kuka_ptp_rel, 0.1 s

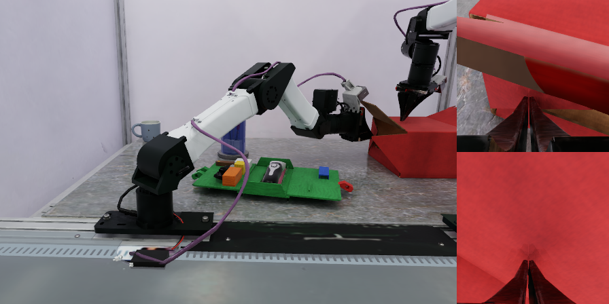R joints -3 121 114 -74 0 47, 424 -300 143, 17 1 -99, -76 -64 -13, 0. L joints -43 157 119 36 24 1, 484 -232 77, 40 -92 -3, -92 -40 0, 0. Camera -551 157 300, 96 4 -26, 4 -100 0

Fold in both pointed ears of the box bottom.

R: PTP_REL {A1 -0.09, A2 0.14, A3 0.22, A4 -0.20, A5 0.02, A6 0.13}
